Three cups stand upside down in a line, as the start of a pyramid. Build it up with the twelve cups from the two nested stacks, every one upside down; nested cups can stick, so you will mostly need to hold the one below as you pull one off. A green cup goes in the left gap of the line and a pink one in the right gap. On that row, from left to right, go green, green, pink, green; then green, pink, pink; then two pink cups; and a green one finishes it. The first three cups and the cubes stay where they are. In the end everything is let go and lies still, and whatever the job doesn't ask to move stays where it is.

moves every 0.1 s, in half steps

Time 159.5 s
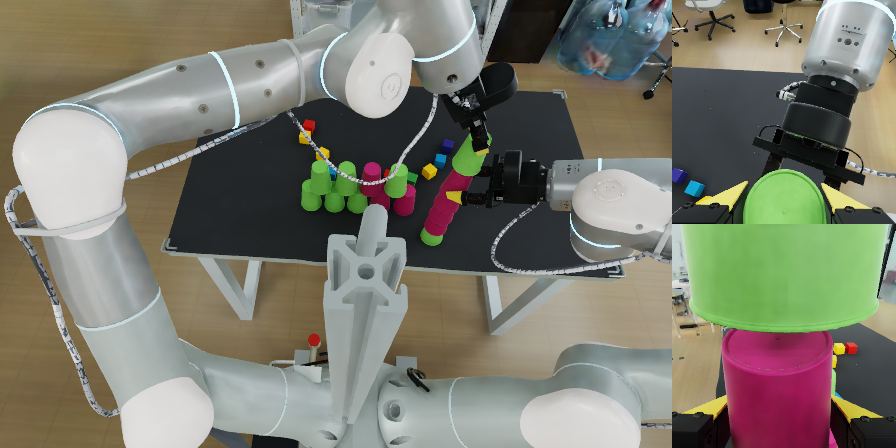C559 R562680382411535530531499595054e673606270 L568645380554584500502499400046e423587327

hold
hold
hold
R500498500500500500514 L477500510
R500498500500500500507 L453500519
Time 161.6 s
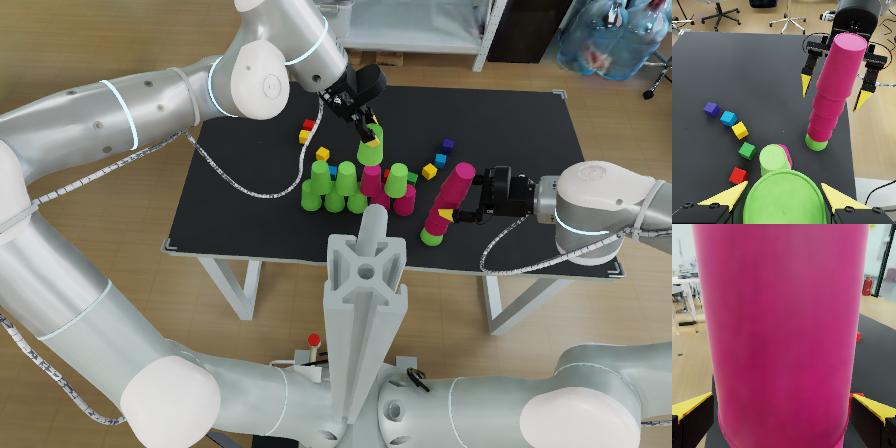C559 R561693382411535530532499595084e669602279 L520661399557582499501498400046e390592321

L432536527
L436534527
L436538529498498498500
L442540526
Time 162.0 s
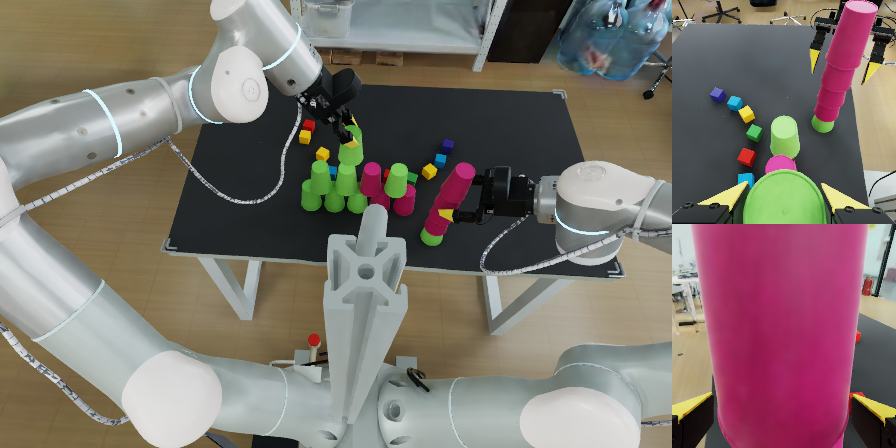C559 R561693382411535530532499595084e669602279 L509667404557582498500498400046e385594319

L445542522
L461530515
L477528510498498498500
L484530507
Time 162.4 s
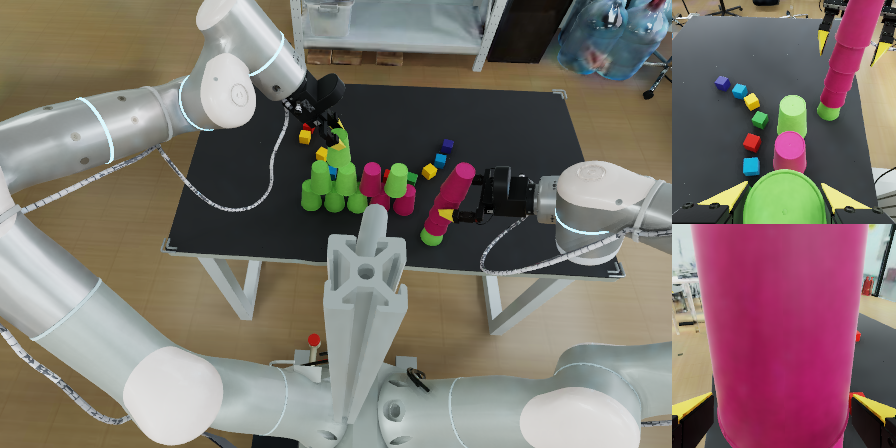C559 R561693382411535530532499595084e669602279 L501673407558581499501498400046e382595319

L486532503
L488528501
L492524503
L494522502
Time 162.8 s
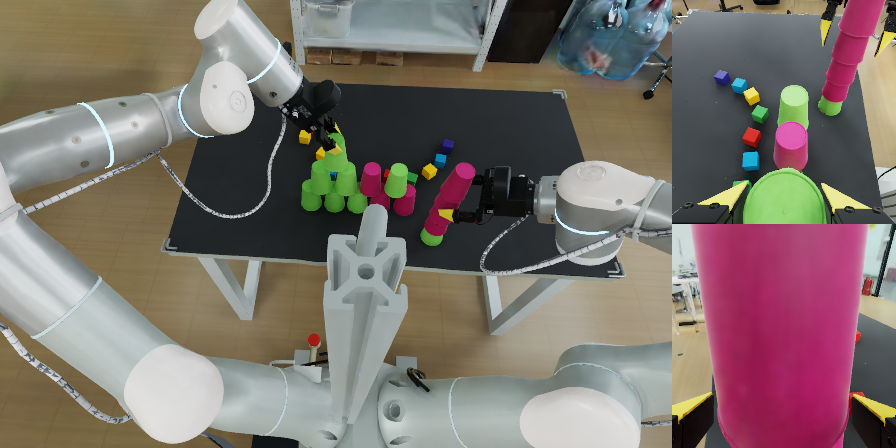C559 R561693382411535530532499595084e669602279 L500677408559581499501497400046e381596320

L494520500
L494518500
L494518500
L494518502
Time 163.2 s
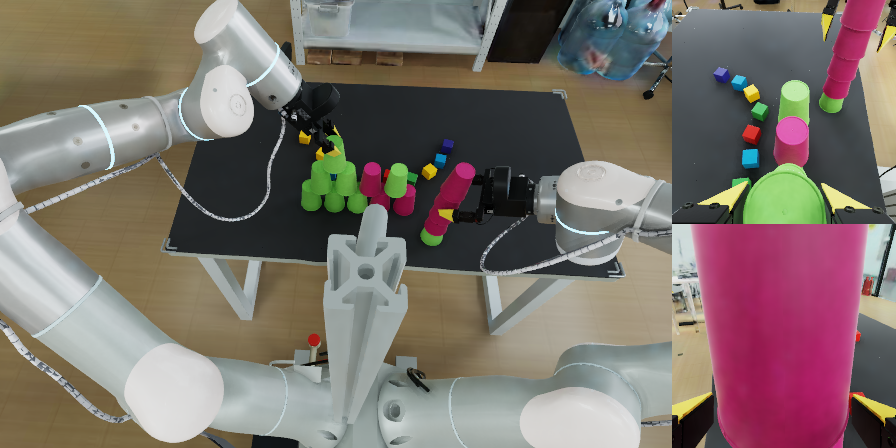C559 R561693382411535530532499595084e669602279 L499679408559581498501497400046e381596320

L494516500
L496512500
L498508500
L498506502
L498506502
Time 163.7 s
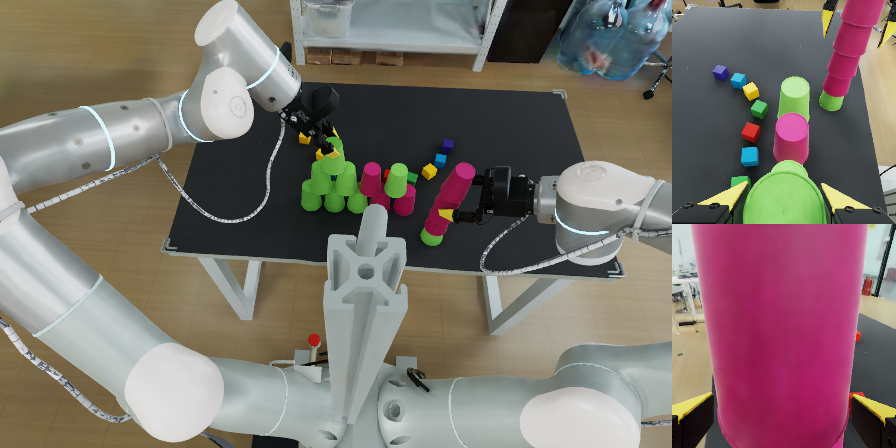C559 R561693382411535530532499595084e669602279 L499680408558581498501497400046e381597321

L498504500
hold
hold
hold
R500500500500500500486 L500500502500500500518
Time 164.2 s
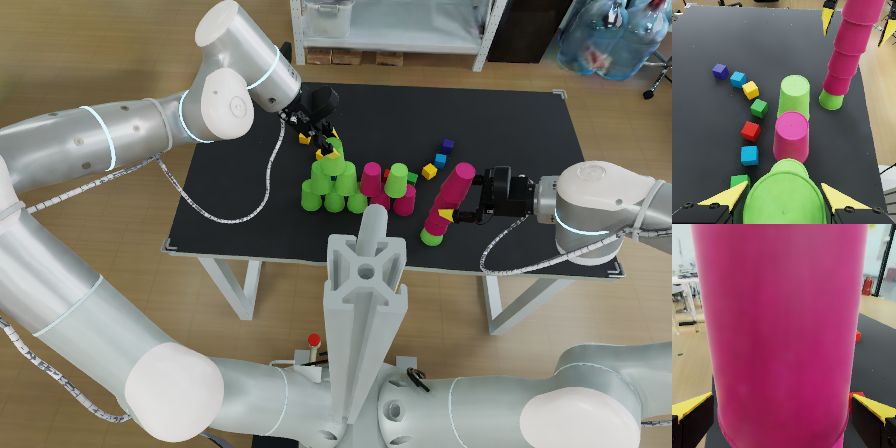C559 R561693382411535530532499595084e669602279 L499681408558581498501497400046e381597321

R500502498500500500486 L500500500498500500518
R500502498500500500469 L500474500498500500512
R498502500500500500476 L500448502
R498500500500500502488 L514424501504502500500
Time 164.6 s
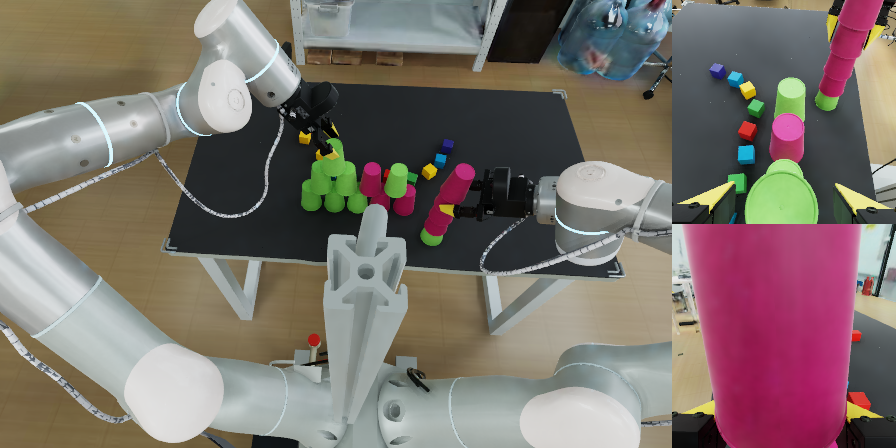C559 R561693382411535530531500595054e669602279 L498676407557582496501494400064e381596320

R500500502500500500494 L526416498506504500500
R502500502500500500494 L549436487506506500508
R502500502502500500494 L565456477504508500508
R500500502500502500504 L568474471502510502500
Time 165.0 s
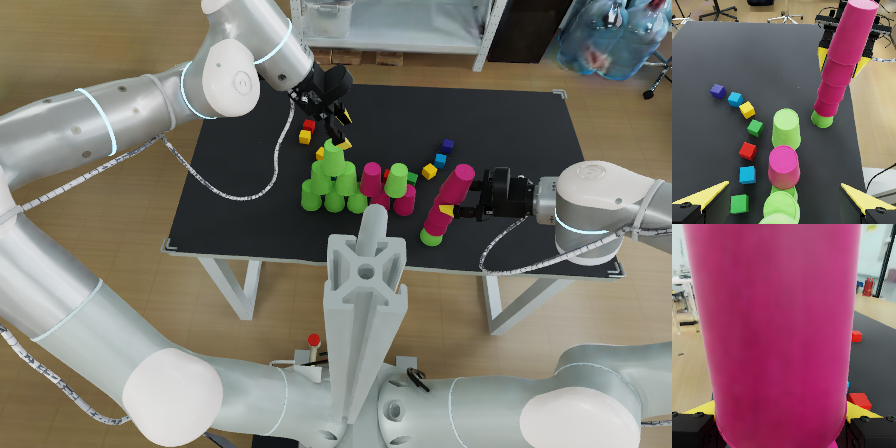C559 R561694382411535530531499595054e669602279 L507666405557582496498497400071e384594320

L570482469502508502500
L574486469502508500500
L570488469502510500500
L572490469500510502500
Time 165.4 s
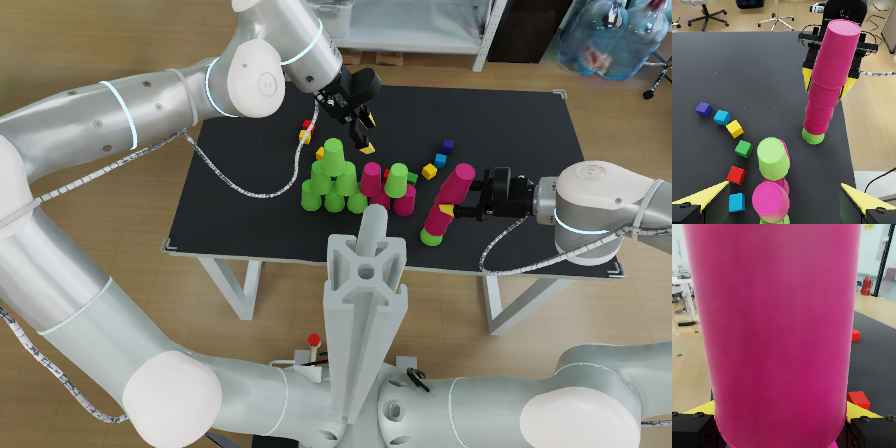C559 R561694382411535530532500595054e668602279 L519664400556582494493497400071e390594324

L574490469500508502500
L572490469502508502500
L572492469502510502500
L574490469502510500500
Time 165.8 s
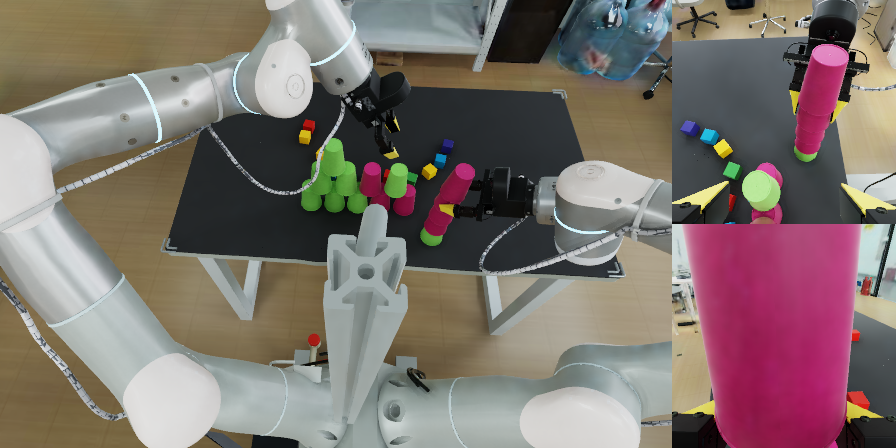C559 R561694382411535530532500595054e668602279 L532662395555583492489498401071e397593328

L570492469502508500500
L572494467500508502500
L574492467500508502500
L572492469502508500500
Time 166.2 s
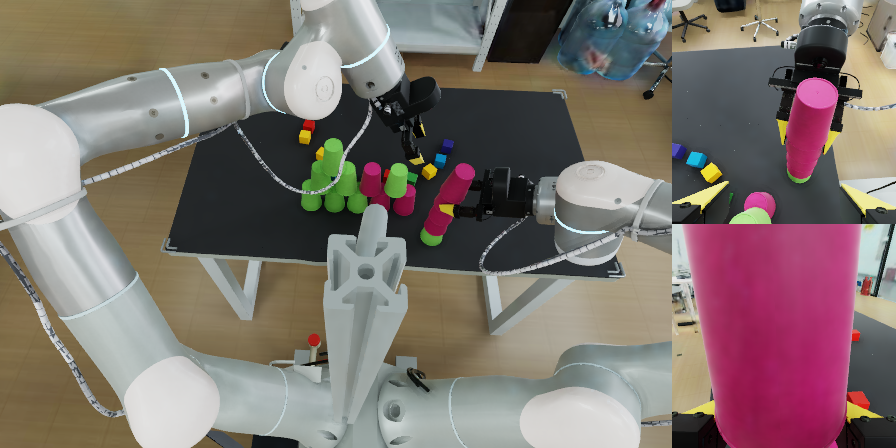C559 R561694382411535530532500595054e668601279 L545661390554583490485498401071e405593332

L572494467502508500500
L570496469502508502500
L566496469502508502500
L546498477500506500500
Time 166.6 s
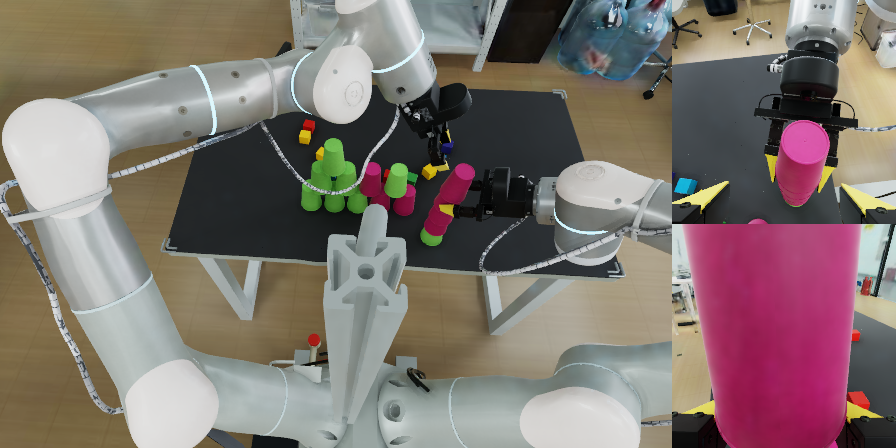C559 R561694382411535530532500595054e668601279 L556660385554584489481499402071e413593334

L537500481500506500500
L533498486
L533496484
L529496484500504502500
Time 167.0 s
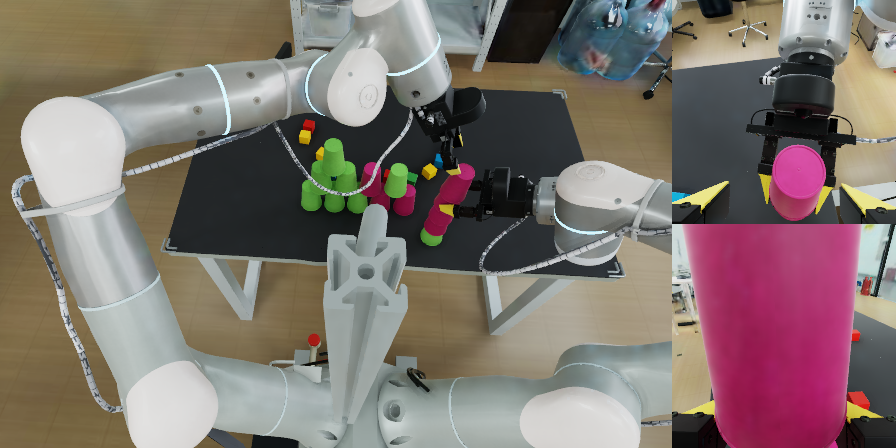C559 R561694382411535530532500595054e668601279 L562661382553584488479499402071e417594336

L523498488
L519496491
L515498491
L515498491
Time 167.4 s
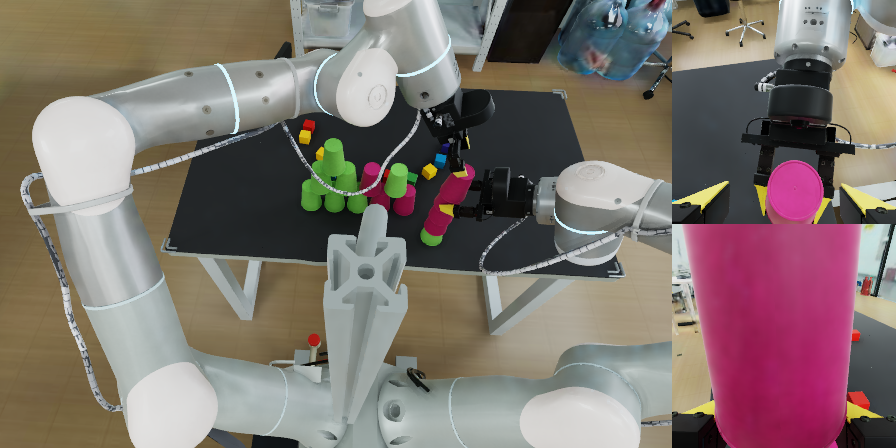C559 R561694382411535530532500595054e668601279 L565661381552584487478499402071e420594336

L516498493502502500500
L516498493
L514496493
L508496493
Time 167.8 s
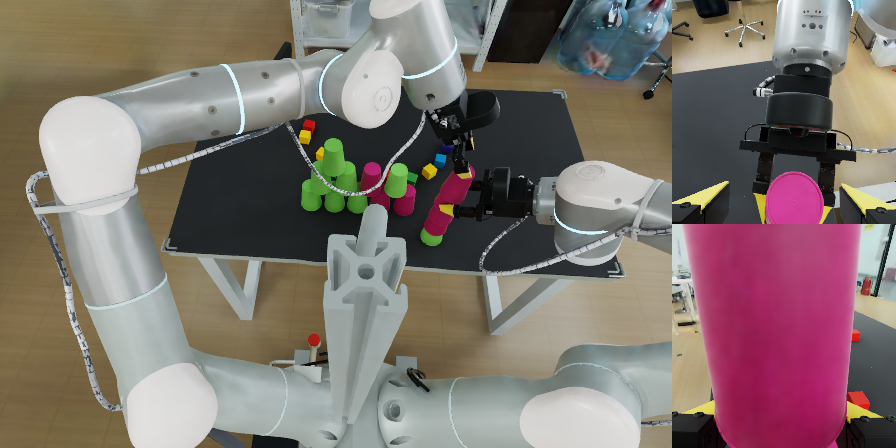C559 R561694382411535530532500595054e668601279 L567661380552584488477500403071e422594337

L504496496
L504496498
L504498498
L504498496
L502498496
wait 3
L500512498
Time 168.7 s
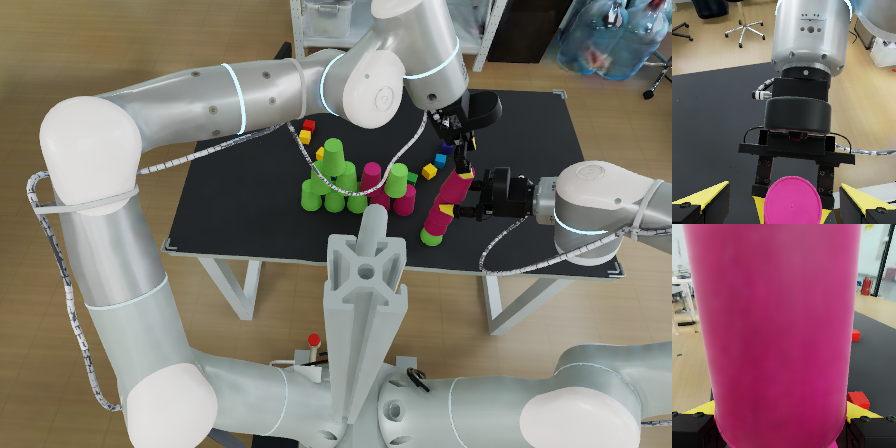C559 R561694382411535530532500595054e668601279 L567660380552584488477500403071e422594337

L500526496
L497550492498502500500
L497566492
L496554494
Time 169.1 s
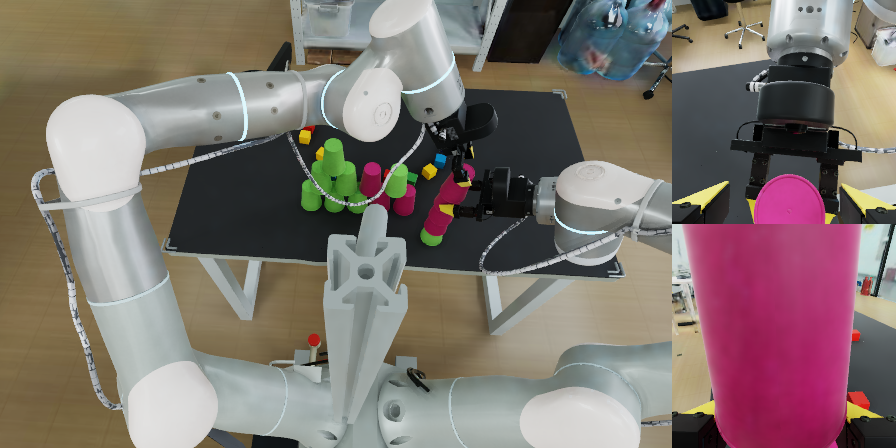C559 R561694382411535530532500595054e668601279 L568668379553584488476501403071e422595338

L496534494
L498512500500500502469
L498504502500500502469
L498502502500500500481
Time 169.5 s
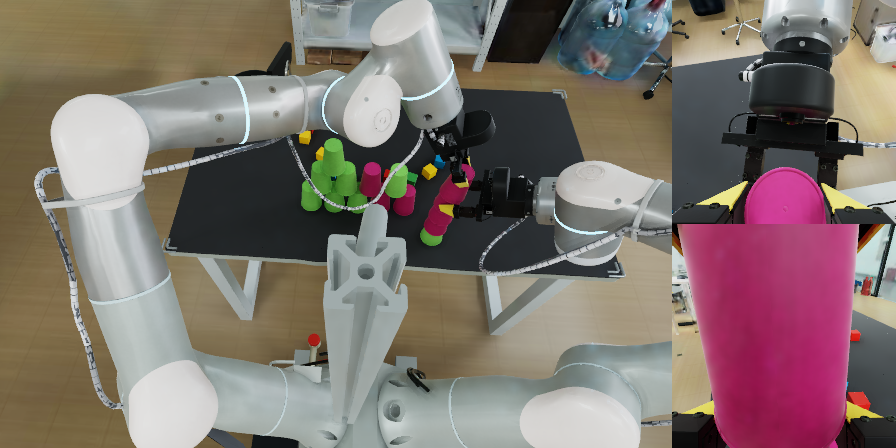C559 R561694382411535530532500595054e668601279 L567670379552584487476500403046e422596339

L498500500498500500494
L498488500498500500494
L498478502500500500494
L500442502500500500504
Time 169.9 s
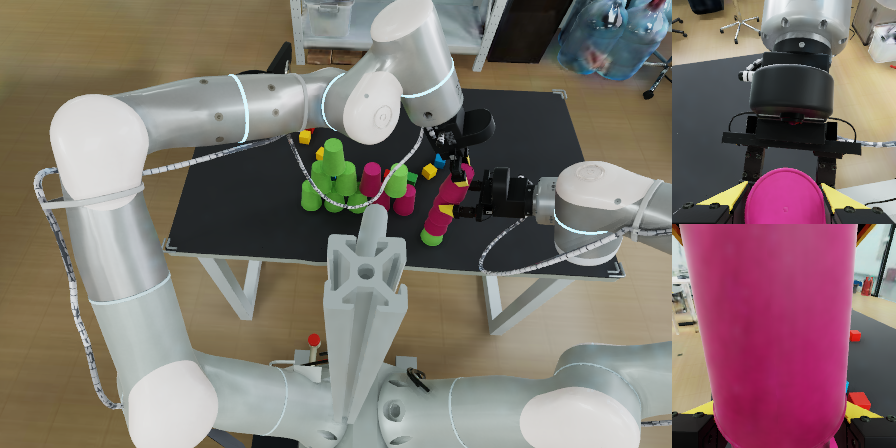C559 R561694382411535530532500595054e668601279 L567669379551585486476498403046e422595339

L502410502
L506426504
L506462506504500496500
L500494502
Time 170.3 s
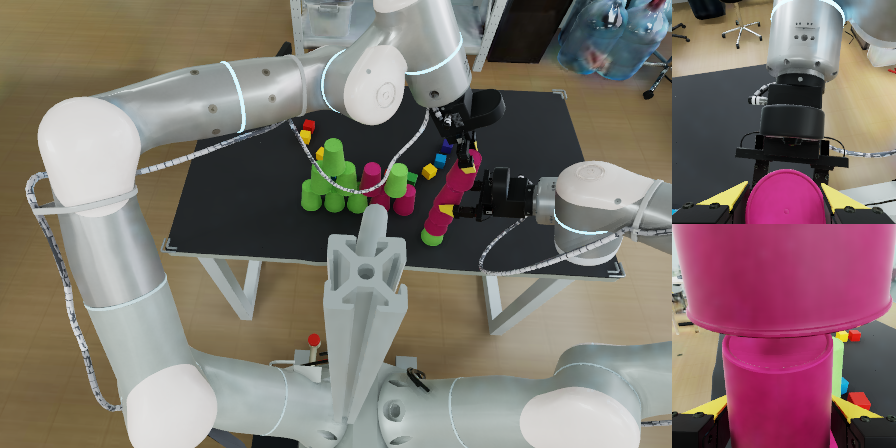C559 R561694382411535530532500595054e668601279 L567658379552584487476499403046e422593336

hold
hold
R502500500500500500514 L475498514
R500498500500500500507 L452500525
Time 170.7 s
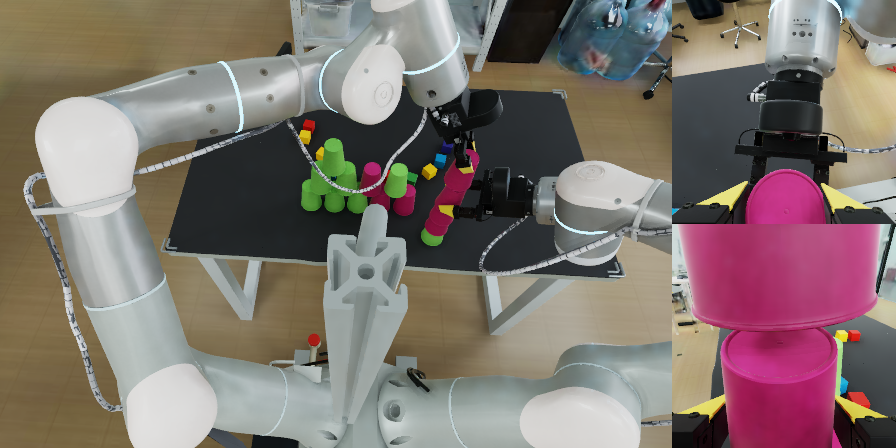C559 R561694382411535530532500595060e668601279 L565658380552585486475500403046e420593336

R500498500500500500527 L435500539498498498500
R500500498500498500522 L427504543
R500500498500500500513 L429506541496496500500
R500514500 L430510537
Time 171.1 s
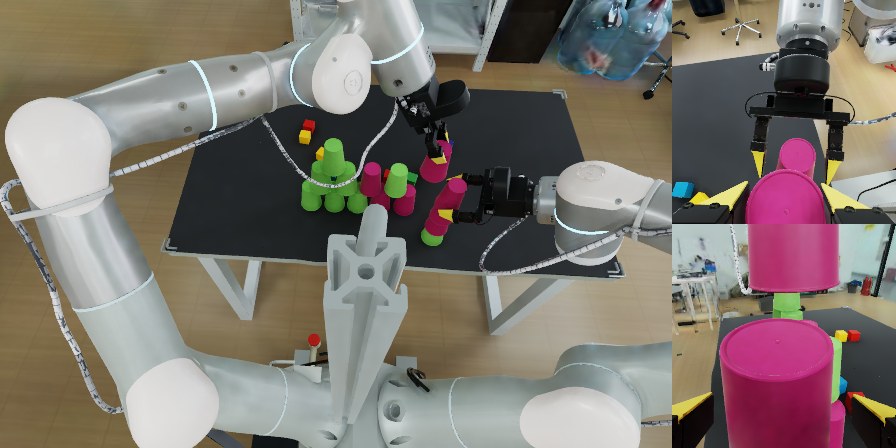C559 R561694382411535530532499595084e668601280 L553659387552584485475498403046e412594335

R498528498 L433512539
R498536500 L434514537496498500500
R500546500 L432518537
R500556500 L433520539
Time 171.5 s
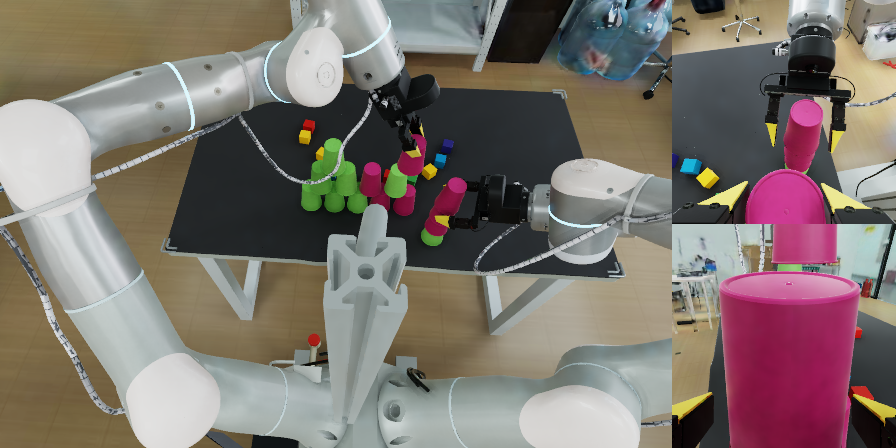C559 R560699382411534530532498595084e666600283 L542662392552584484475497403046e405595334

R500560502 L434522535496496500500
R502540504 L434522535
R502518502 L432524537496498500500
R500504500 L434524535
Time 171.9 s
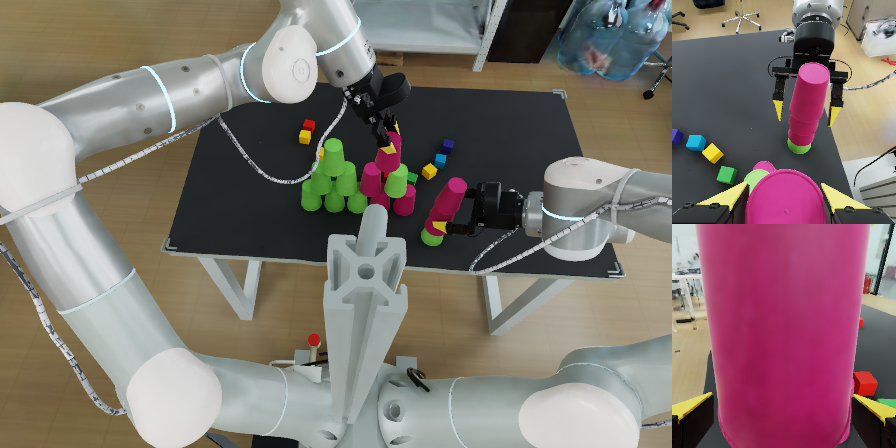C559 R560706382411535530532499595084e664600289 L529667399552584483475495403046e398597334

L436530537
L442532530496498498500
L450530526
L461524521
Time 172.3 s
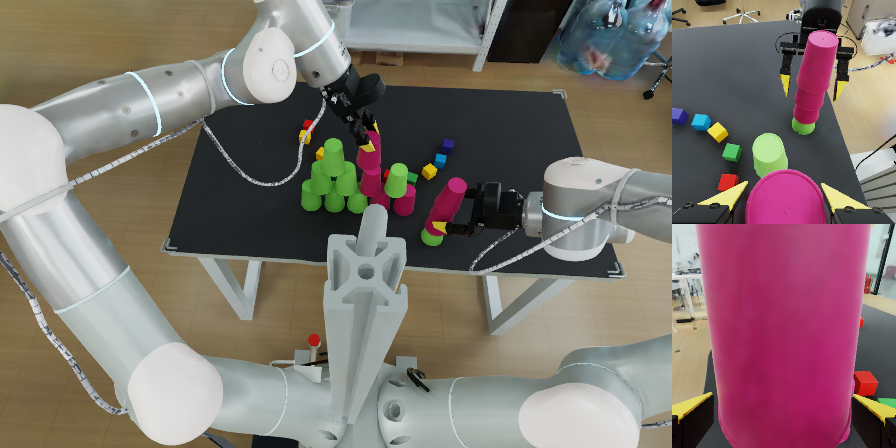C559 R560706382411535530532499595084e664600289 L519672405553583482475494403046e394599334

L475524512
L484526505
L488526503
L490522503
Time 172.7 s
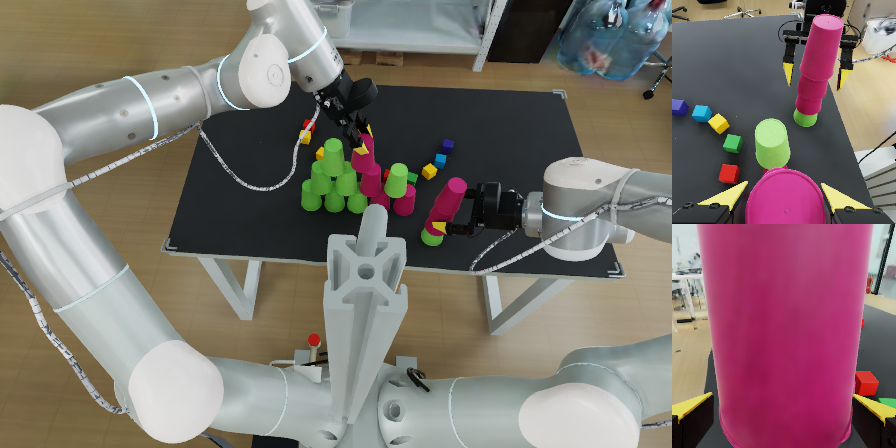C559 R560706382411535530532500595084e664600290 L516676406553583482476494403046e392600334

L494518502
L496516500
L496516500
L496516500
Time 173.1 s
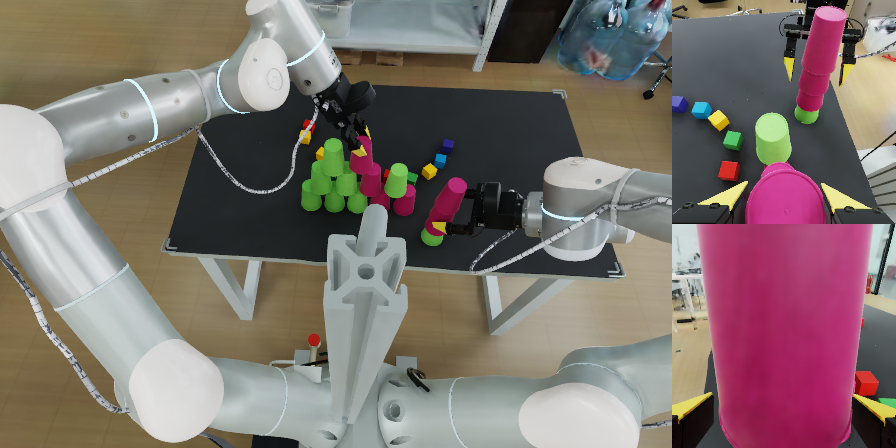C559 R560706382411535530532500595084e664600290 L515678407553583482476494403046e392600335

L496516500
L496514500
L498510500
L498506500
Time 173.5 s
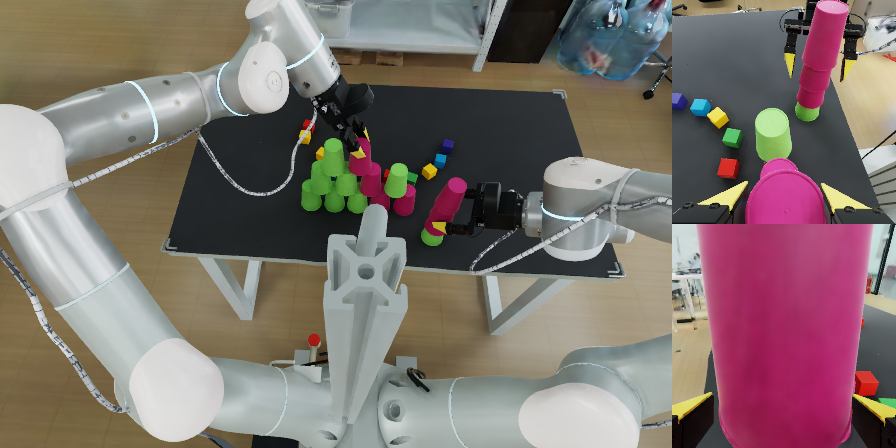C559 R560706382411535530532500595084e664600290 L515680407553583482476494403046e392601335

hold
hold
hold
R502502500500498500486 L500502500500500500518
R504502502500498500486 L500502500500500500518
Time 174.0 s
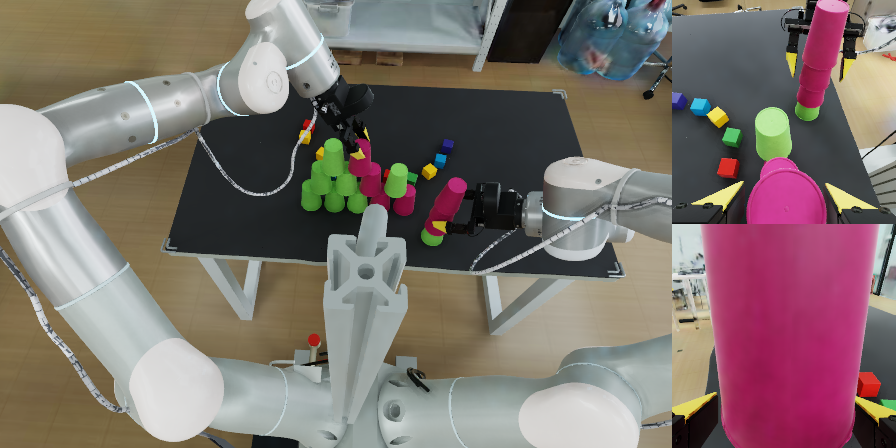C559 R560706382411535529531499595075e664600290 L515680407553583482476494403057e392600335

R504502504500500500469 L500472500500500500511
R502502500500500500476 L500444500
R500502500500500500488 L516424499
R500502500500500500494 L532422494
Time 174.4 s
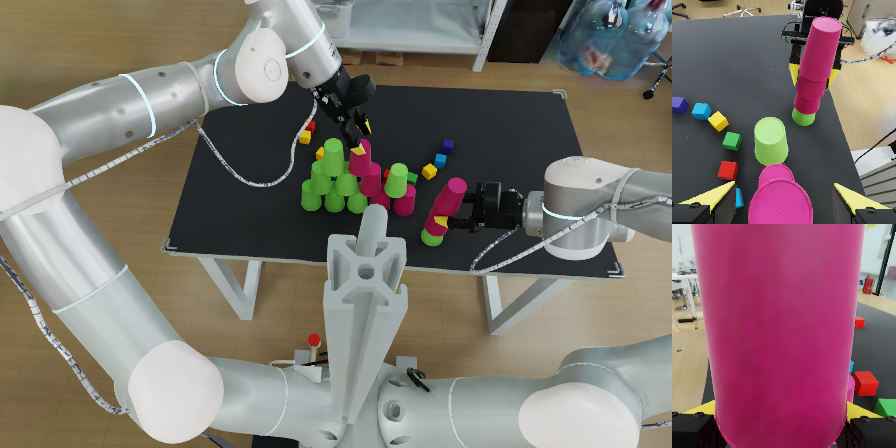C559 R560707382411535530531499595054e664600290 L516673406552583481477492403063e393599334

R500502500500500500494 L552450476506500500509
R500500498500500500494 L566474467506502500509
R500500498500500500504 L573492459504504500505
L573504457
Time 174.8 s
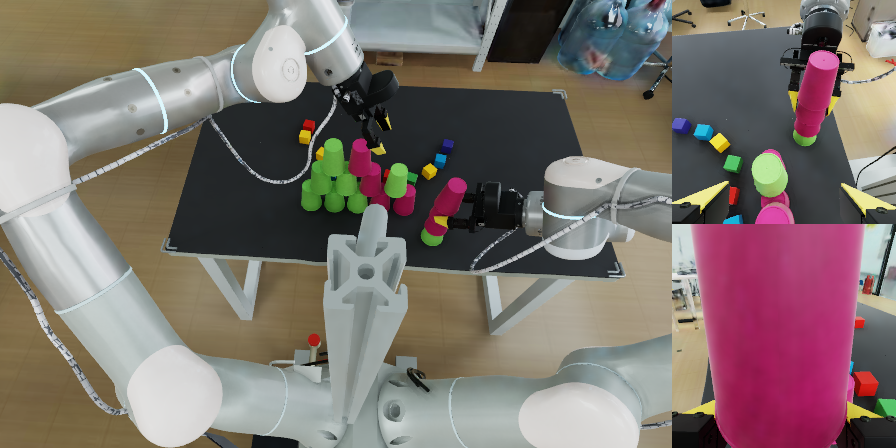C559 R560707382411535530531499595054e664600290 L527668401553583484478495403071e397597334

L573508455
L571508455502504502500
L571508455
L573508455502502500500
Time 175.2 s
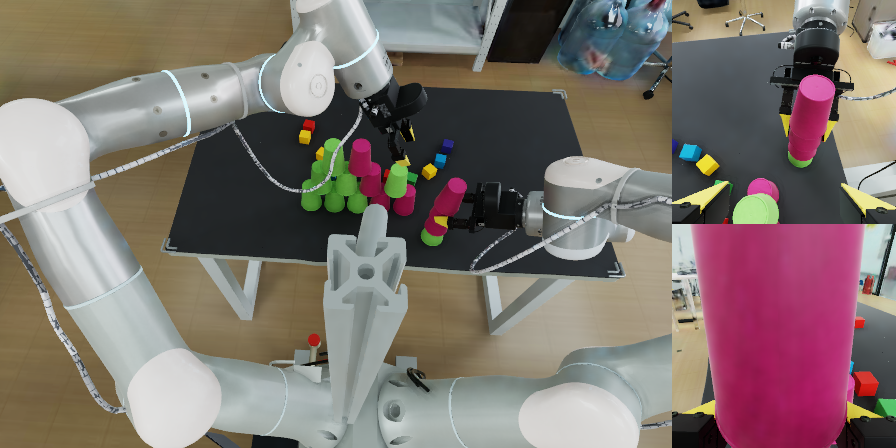C559 R560707382411535530531499595054e664600290 L540669394552584485478496403071e404597337

L573510457
L571512455502504500500
L571510455
L565508457502502502500
